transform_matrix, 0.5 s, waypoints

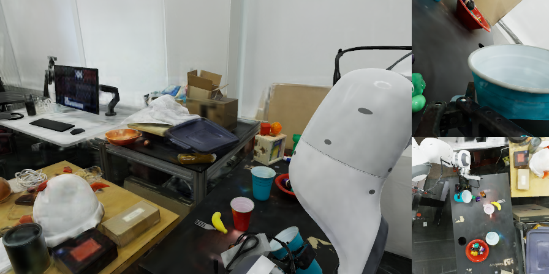R 463 101 88, 19 -97 -14, -62 -23 75, 87. Camera 240 606 588, 71 -61 -35, -65 -76 1
matrix: 0.764 -0.617 0.187 0.463 0.056 -0.225 -0.973 0.101 0.643 0.754 -0.138 0.088; gripper: 0.087

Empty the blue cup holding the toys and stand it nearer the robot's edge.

matrix: 0.329 -0.919 0.217 0.446 -0.064 -0.251 -0.966 0.092 0.942 0.303 -0.141 0.098
